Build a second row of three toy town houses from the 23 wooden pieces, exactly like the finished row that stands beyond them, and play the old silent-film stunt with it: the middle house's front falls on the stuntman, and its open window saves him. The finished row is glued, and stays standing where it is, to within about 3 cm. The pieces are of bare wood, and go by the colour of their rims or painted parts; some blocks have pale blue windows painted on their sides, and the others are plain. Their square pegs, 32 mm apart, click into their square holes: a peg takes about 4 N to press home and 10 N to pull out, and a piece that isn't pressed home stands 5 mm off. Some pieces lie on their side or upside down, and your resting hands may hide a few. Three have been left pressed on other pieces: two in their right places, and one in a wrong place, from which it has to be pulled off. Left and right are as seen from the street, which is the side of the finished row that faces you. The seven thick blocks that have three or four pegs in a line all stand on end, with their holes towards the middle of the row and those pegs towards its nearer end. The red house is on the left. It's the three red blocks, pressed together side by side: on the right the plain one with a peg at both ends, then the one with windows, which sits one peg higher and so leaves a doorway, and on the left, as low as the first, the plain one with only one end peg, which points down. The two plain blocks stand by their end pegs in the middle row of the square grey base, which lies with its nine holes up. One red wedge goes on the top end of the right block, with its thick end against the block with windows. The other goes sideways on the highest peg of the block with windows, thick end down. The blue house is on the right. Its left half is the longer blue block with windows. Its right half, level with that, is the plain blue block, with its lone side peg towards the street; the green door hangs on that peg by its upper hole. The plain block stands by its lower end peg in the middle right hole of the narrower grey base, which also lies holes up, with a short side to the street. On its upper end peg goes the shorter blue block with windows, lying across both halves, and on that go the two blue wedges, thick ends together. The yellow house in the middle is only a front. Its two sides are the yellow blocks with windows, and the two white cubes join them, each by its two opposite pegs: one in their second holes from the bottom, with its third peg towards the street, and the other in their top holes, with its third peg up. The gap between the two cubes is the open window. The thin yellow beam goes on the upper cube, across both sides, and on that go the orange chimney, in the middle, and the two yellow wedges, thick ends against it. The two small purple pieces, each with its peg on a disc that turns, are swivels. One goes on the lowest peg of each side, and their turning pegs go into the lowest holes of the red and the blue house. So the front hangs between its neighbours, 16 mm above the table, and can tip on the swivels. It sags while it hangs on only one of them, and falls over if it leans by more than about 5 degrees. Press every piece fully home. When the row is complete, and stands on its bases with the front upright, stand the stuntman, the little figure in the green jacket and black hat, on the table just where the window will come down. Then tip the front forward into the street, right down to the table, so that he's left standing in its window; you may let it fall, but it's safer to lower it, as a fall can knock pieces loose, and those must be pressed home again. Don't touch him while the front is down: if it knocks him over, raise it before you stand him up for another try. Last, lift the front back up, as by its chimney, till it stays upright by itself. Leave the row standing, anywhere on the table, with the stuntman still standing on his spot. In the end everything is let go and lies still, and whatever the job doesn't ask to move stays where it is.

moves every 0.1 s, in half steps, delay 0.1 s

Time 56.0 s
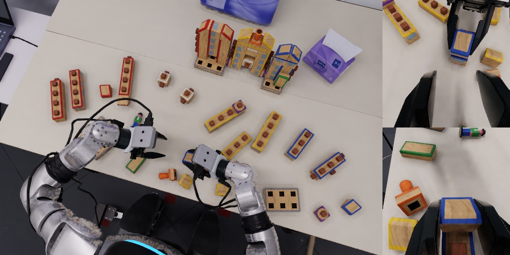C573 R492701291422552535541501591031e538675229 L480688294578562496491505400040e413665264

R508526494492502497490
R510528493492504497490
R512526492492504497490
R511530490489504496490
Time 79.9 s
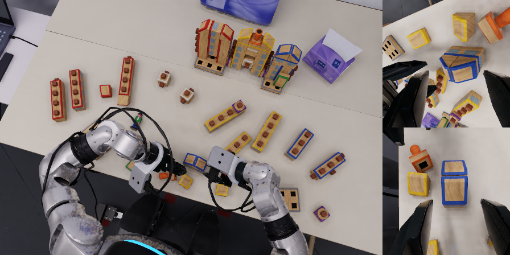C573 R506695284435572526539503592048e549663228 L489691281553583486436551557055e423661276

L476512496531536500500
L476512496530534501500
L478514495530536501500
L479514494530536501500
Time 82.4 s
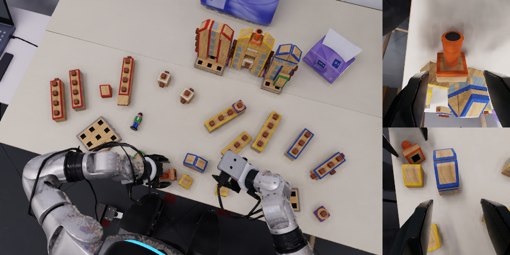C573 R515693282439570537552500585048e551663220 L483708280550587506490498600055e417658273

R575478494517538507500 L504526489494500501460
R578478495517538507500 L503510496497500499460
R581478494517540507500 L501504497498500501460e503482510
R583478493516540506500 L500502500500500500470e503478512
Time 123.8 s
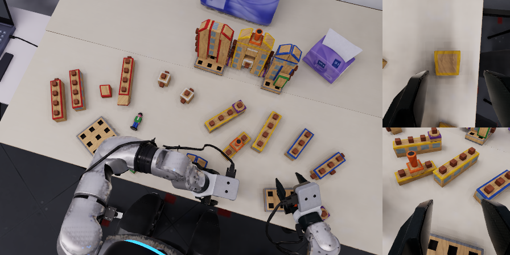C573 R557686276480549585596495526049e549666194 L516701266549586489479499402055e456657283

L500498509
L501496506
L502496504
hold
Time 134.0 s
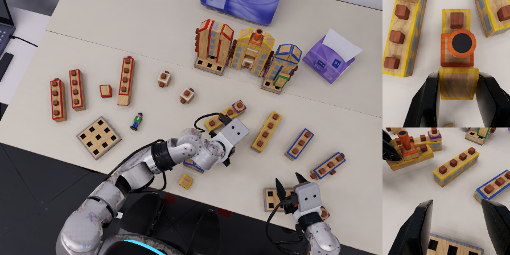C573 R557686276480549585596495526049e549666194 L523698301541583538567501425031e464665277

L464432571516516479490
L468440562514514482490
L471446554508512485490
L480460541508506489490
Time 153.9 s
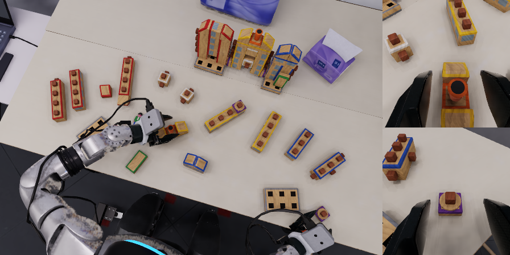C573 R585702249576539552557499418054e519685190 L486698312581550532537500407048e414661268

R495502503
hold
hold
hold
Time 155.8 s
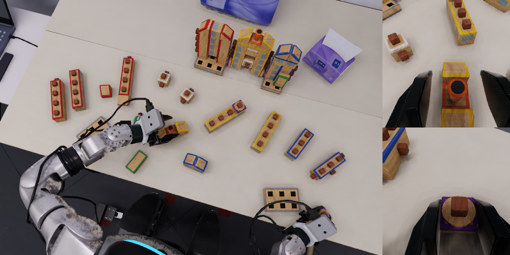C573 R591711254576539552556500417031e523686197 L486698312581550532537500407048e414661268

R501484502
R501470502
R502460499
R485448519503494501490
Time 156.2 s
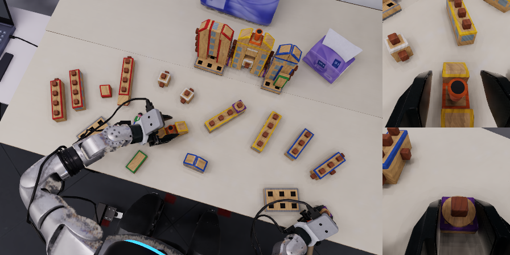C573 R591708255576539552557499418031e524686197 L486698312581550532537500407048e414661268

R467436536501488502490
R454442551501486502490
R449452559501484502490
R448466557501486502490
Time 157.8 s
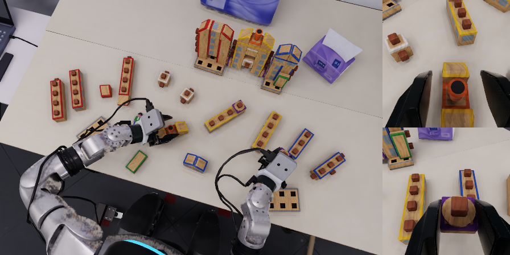C573 R559690294555539574580501439031e524686218 L486698312581550532537500407048e414661268

R461510544499490498490
R468514534502492499490
R476514528502492499490
R480514523502494499490
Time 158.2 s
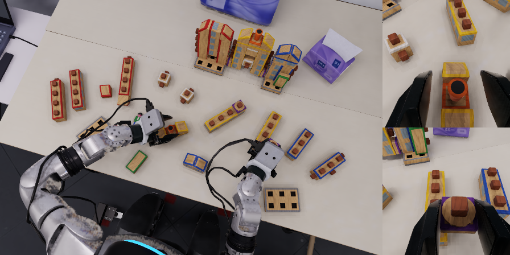C573 R553693300552539576582500443031e522685222 L486698312581550532537500407048e414661268

R483512520502494499490
R485506519503494501490
R484504517503494501490
R484504517
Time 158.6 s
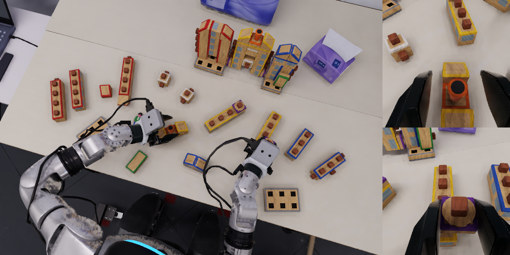C573 R551697302550540577584500445031e522685222 L486698312581550532537500407048e414661268

R482504518
R486502516504496498490
R488496512
R491492509
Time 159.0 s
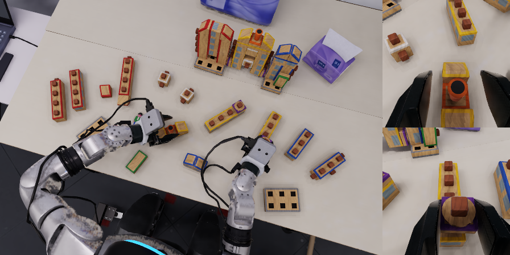C573 R550699304549540577584500446031e521685223 L486698312581550532537500407048e414661268

R495494507
R495494507
R495494507
R494494505
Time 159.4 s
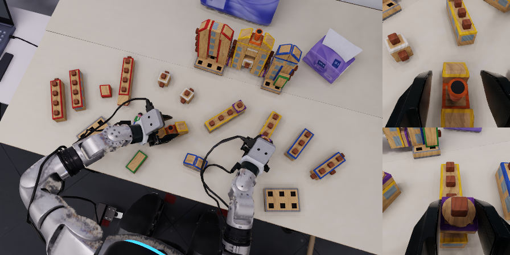C573 R550698304549539578585500447031e521685223 L486698312581550532537500407048e414661268

R495494504
R496496502
hold
hold
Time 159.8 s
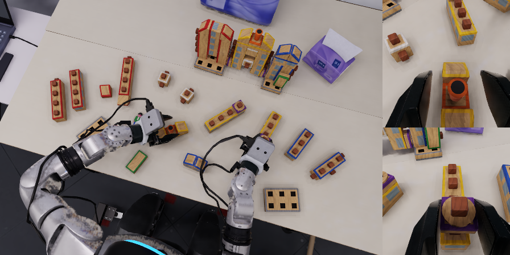C573 R549698305549538578585500447031e521685223 L486698312581550532537500407048e414661268

hold
hold
R496504495498496501490
R490506494496494502490
R491508495497494504490
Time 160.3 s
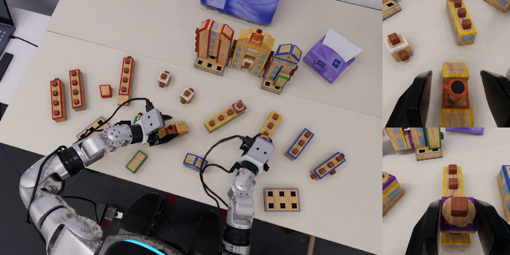C573 R549698304548538579585500448031e521685223 L486698312581550532537500407048e414661268

R495508498
R499508498
R499510498
R499512498
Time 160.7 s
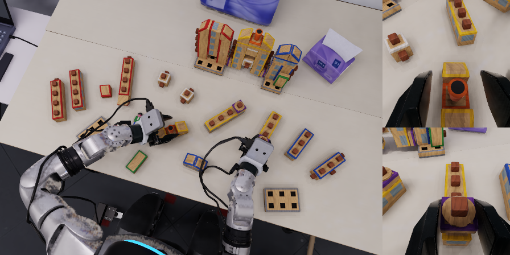C573 R548698304547539579586500449031e521686222 L486698312581550532537500407048e414661268

R499514498
R499514498
R499514498
R499512498
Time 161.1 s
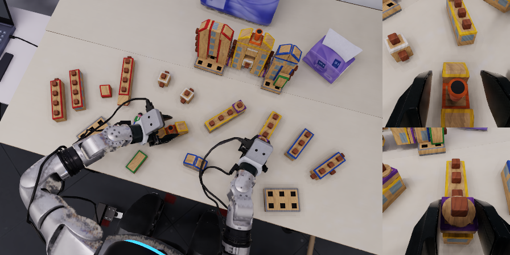C573 R548699304546539579586500450031e521686222 L486698312581550532537500407048e414661268

R501514497496500502490
R501510497
R501510497
R501510497
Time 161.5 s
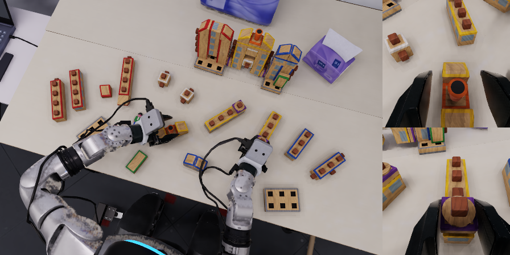C573 R548700304546540579586501450031e521686222 L486698312581550532537500407049e414661268

R501508497
R501508497
R500508496
R500508496
R501508497
R501508497
R501508497
R501506497
R499504498
R498494501
R498496501
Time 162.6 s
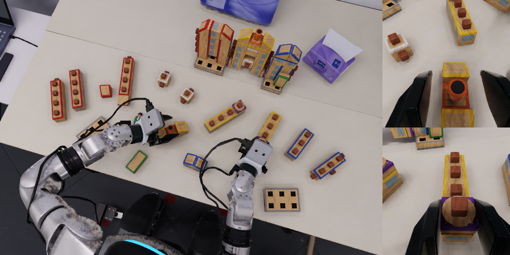C573 R548702304546541578586500450031e521686222 L486698312581550532537500407049e414661268

R498496501
R499496503
R499496503
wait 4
R500502500
R498508496500500500490
R499516494496500502490
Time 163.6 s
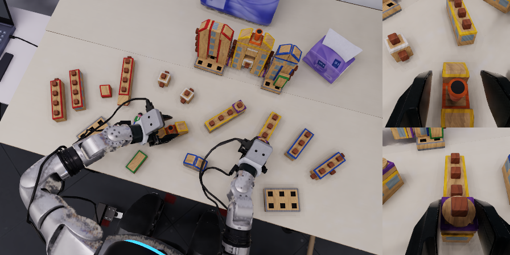C573 R548702304546541579586500450031e521686221 L486698312581550532537500407049e414661268

R499520494
R498526492492500502490
R497526490492500502490
R497530488490500503490
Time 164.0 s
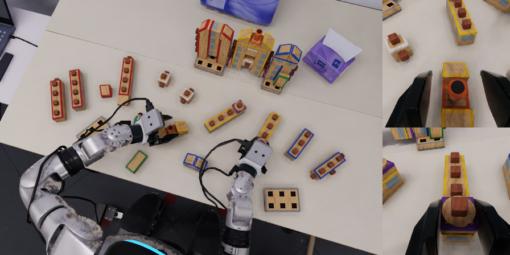C573 R548702304546540579586501449031e521686221 L486698312581550532537500407049e414661268

R497534486490500503490
R499538485487500502490
R499538485487500502490
R500500500500500500490
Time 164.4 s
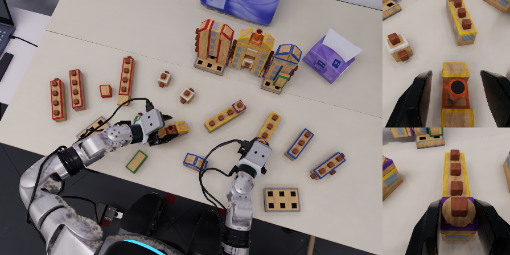C573 R548703303546540579586501449031e521686221 L486698312581550532537500407049e414661268

hold
hold
R499504498
R499504498497500499519
R501504497497500499519
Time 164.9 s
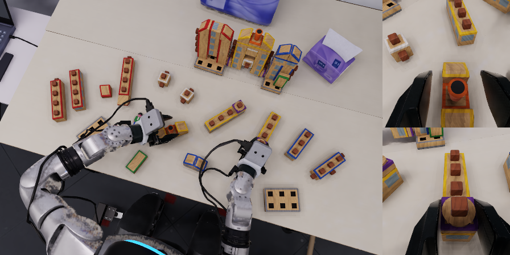C573 R548703303546540579586501449032e521686221 L486698312581550532537500407049e414661268

R501504497497500499516
hold
hold
hold
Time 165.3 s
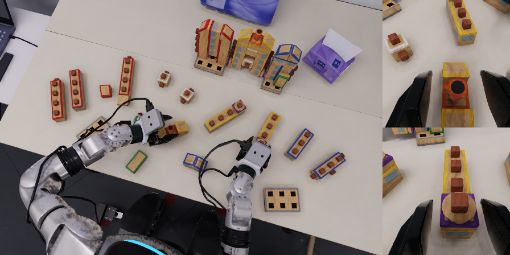C573 R547704303546541579586500450048e520686220 L486698312581550532537500407049e414661268

hold
R496488493
R490480485
R481466471
R473456462
R499460458496506506500
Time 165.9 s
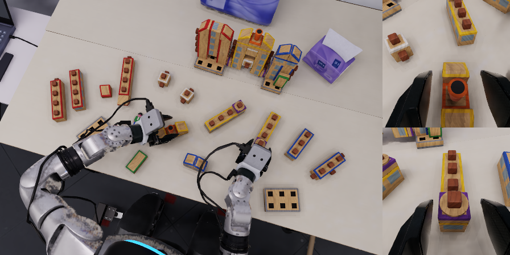C573 R546700299547541578586499449048e520687219 L486698312581550532537500407049e414661268

R530470456490514512500
R560486459486520516507
R571496463486522516507
R573504467486520516500
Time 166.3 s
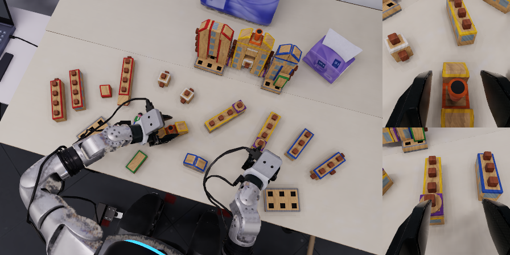C573 R552694293551547572581501441053e520687219 L486698312581550532537500407049e414661268

R575506466483520515500
R576508465483520515500
R574510464483520515500
R575512466484520517500
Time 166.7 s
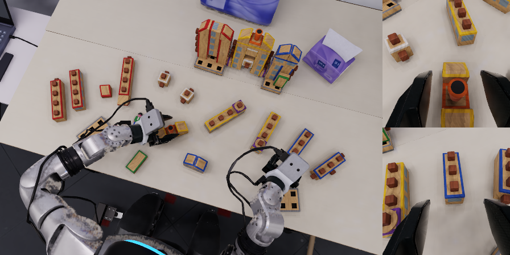C573 R566693287556557560572502431055e525684224 L486698312581550532537500407049e414661268

R566510470486518516500
R557512475486516513500
R543510479490512512500
R528506489493508508500
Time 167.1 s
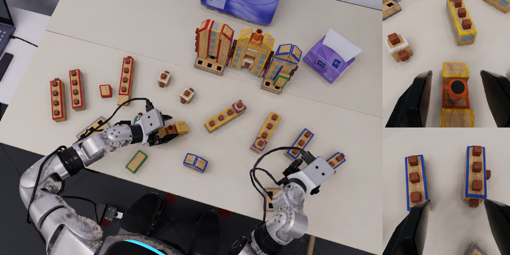C573 R578694282558565549564501423055e530680228 L486698312581550532537500407049e414661268

R522510494494506505500
R521512497495506504500
R523510498495506504500
R521506501497506504500e521488497
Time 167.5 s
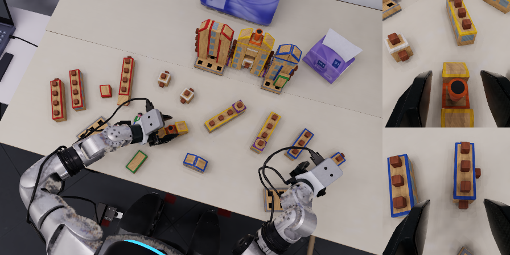C573 R582696280558569544560501420055e533678229 L486698312581550532537500407049e414661268

R518506500e521488497
R512506505499502503500
R509508505497502504500
R514506502497502504500
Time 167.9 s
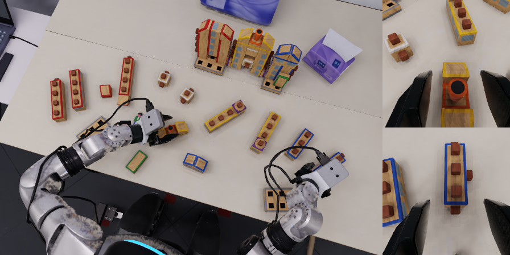C573 R585698279558571540557500418055e535677229 L486698312581550532537500407049e414661268

R510500502
R505498502
R502496504
R502496504
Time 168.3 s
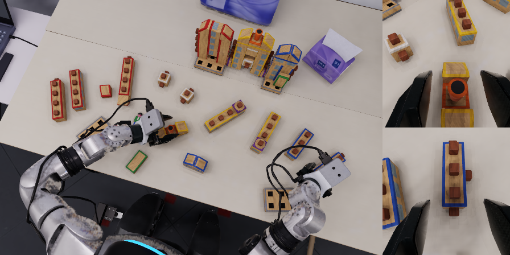C573 R586699279558572539556500417055e536676229 L486698312581550532537500407049e414661268

R502494504
R502496504
hold
hold
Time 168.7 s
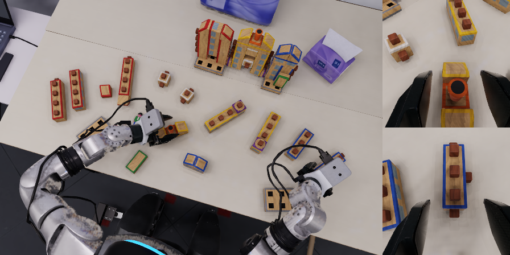C573 R586699280558572539556500417055e536676229 L486698312581550532537500407049e414661268

hold
hold
R513518509
R527538518
R533552522502502499500
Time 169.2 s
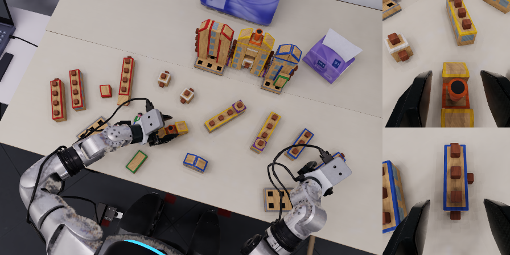C573 R588700281557572540557500418055e537675229 L486698312581550532537500407049e414661268

R532556520
R526548516
R523538511
R513522505499500498460
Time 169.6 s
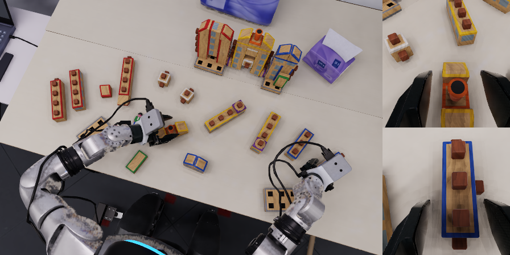C573 R592709284557571540556501417055e539673230 L486698312581550532537500407049e414661268

R506510499499500498460
R502500499499500498460
R502498499499500498469
R504498498499500498469
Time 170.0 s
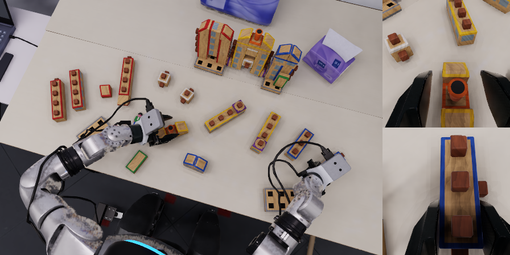C573 R593711285557572540556501417031e540672231 L486698312581550532537500407049e414661268

R504498498499500498469
R502490499
R502482499
R502470499
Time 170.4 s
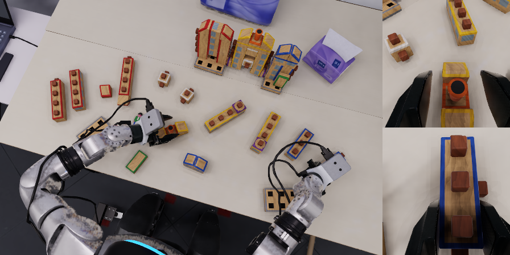C573 R593710285558571540557500418031e540672231 L486698312581550532537500407049e414661268

R502462499
R491446518503492501490
R480434537504480503490
R471440550502476504490
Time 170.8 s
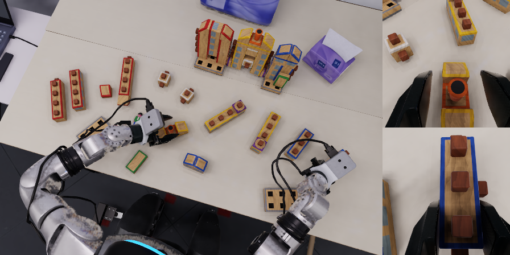C573 R593703286557571541559499419031e541670232 L486698312581550532537500407049e414661268

R467456552501476502490
R467474547499478503490
R476482536499482503490
R482486527499488503490
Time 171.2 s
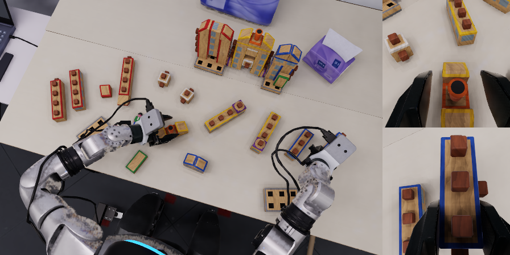C573 R589695294551571549569500428031e542665235 L486698312581550532537500407049e414661268

R481496520499490503490
R481504516501492502490
R481506516501492502490
R483504515503492501490
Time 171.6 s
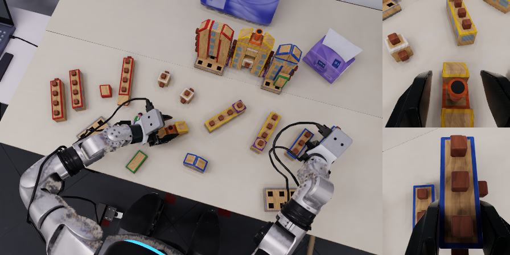C573 R586694298548571551573500432031e542664237 L486698312581550532537500407049e414661268

R485504514501492502490
R483504515501492502490
R483506515501492502490
R488500512
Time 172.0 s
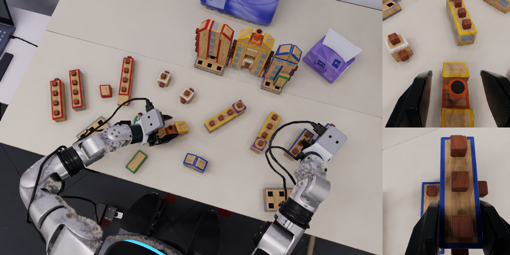C573 R584696299545572553576500435031e542664237 L486698312581550532537500407049e414661268

R493498508
R495498504
R497498504
R495498504
R495498504
R497498504
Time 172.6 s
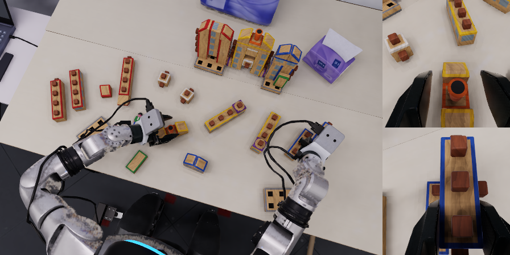C573 R583696300544572554577501436031e541664237 L486698312581550532537500407049e414661268

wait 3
R487502502
R479506499
R476508496
R479508494
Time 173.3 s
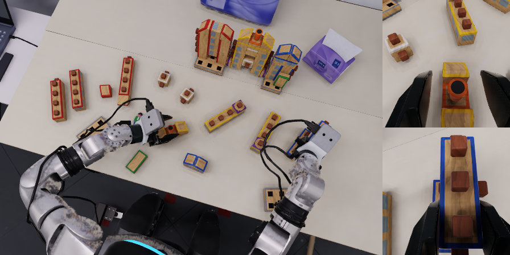C573 R580696301544571555577501437031e540666237 L486698312581550532537500407049e414661268

R485504496
R488506497499500498490
R485508496
R482510495
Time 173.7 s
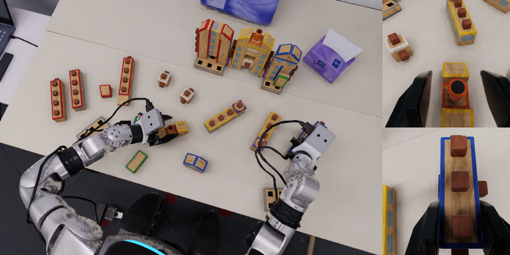C573 R577696301545571555577500437031e538668237 L486698312581550532537500407049e414661268

R483508497
R489506496
R494506496
R496506495
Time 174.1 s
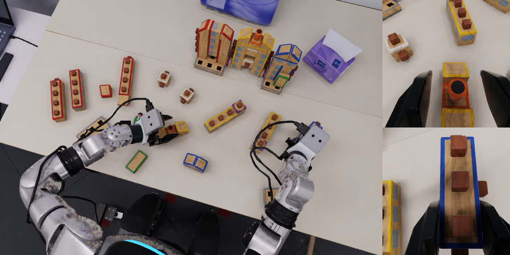C573 R575697301545570555577500437031e537670237 L486698312581550532537500407049e414661268

R496506497
R496506497
R498508496
R498506496
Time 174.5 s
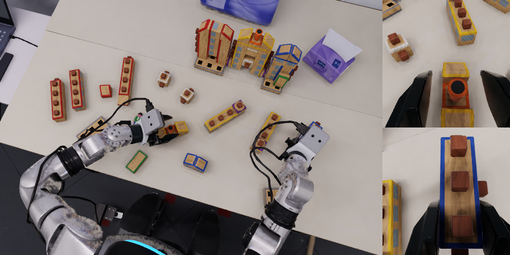C573 R575697301545570555577500437031e537670237 L486698312581550532537500407049e414661268

R499504498
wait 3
R500502500
R500504500
R500506500
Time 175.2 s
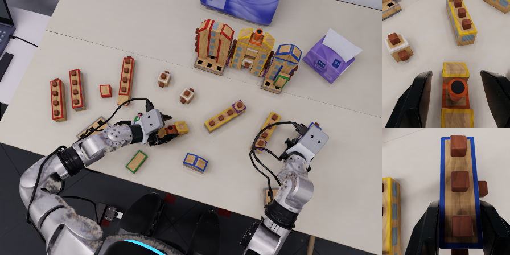C573 R575698300545571555577500437031e537670236 L486698312581550532537500407049e414661268

R500506500
R500506500
R501506502
R500508500
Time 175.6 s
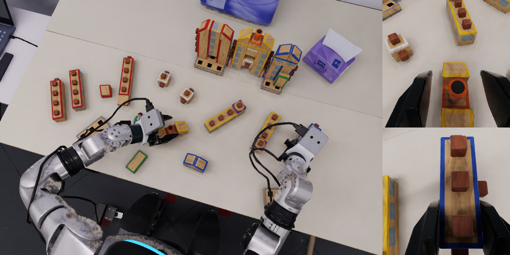C573 R575699300545571554577500437031e537670236 L486698312581550532537500407049e414661268

R500508500
R499508498
R498508501
R498506501
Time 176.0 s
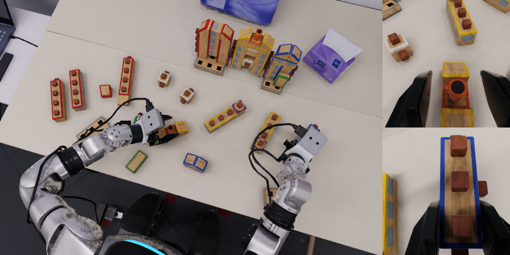C573 R575700300544571554577500437031e536671236 L486698312581550532537500407049e414661268

hold
hold
hold
hold
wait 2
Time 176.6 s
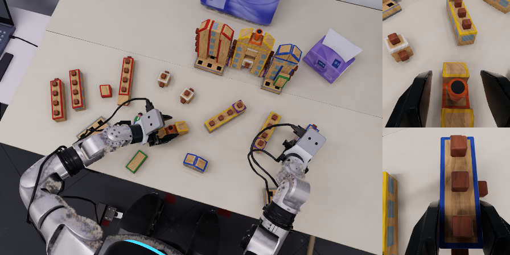C573 R574701300544571555577501437031e536671236 L486698312581550532537500407049e414661268

R498506496496500502490
R497514495
R494520492495500503490
R494522492495500503490
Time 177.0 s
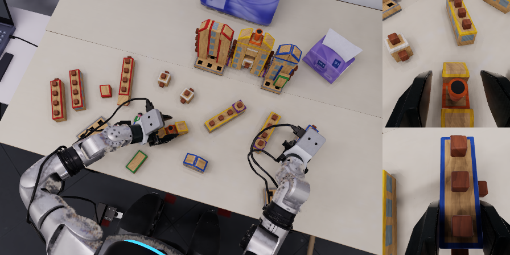C573 R574702300544571554577500437031e536671236 L486698312581550532537500407049e414661268

R492530488491500504490
R488536486490500507490
R487540482488498508490
R485546478486498507490
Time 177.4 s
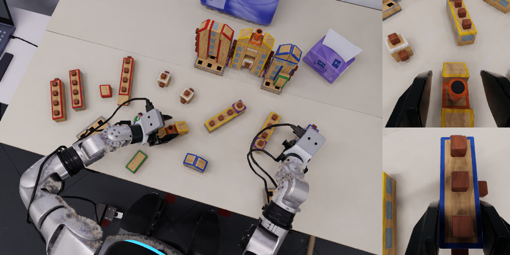C573 R574702300545571555577501436031e536671236 L486698312581550532537500407049e414661268

R483552475484498508490
R482556473483498511490
R480560472483498511490
R481562469481498511490
